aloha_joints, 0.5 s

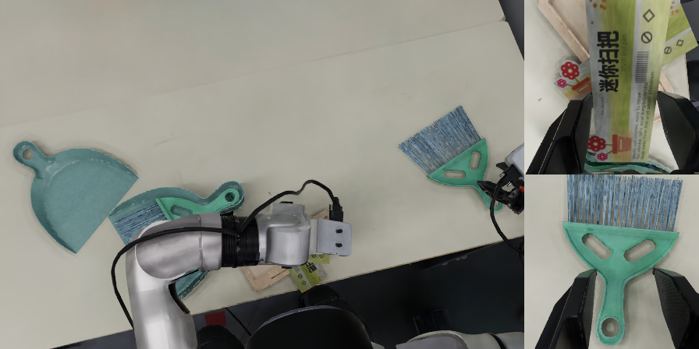R joints 12 -79 -9 24 47 12 55, 238 -391 54, 61 30 -73, 45 -89 0, 43. L joints -109 19 -85 -9 -69 73 -28, 203 -33 65, -3 -7 -100, -95 30 1, 47. Camera 88 38 937, 26 -6 -96, -23 -97 0
[-1.895, 0.330, -1.482, -0.160, -1.208, 1.269, -0.486, 0.57, 0.217, -1.380, -0.152, 0.427, 0.821, 0.201, 0.962, 0.52]

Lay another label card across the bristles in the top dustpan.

[-2.111, 0.817, -1.698, -0.503, -0.810, 0.834, -0.970, 0.49, 0.217, -1.380, -0.152, 0.427, 0.821, 0.201, 0.962, 0.52]
